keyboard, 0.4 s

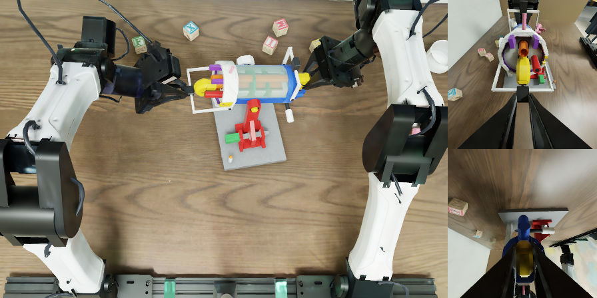R 210 725 400, -55 83 -9, 16 0 -99, 22. L -63 695 358, 84 52 13, 16 -2 -99, 20. Camera 856, 3 95 32, 100 -4 0

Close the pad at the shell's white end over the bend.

R> x22 L> a1 s1 x3
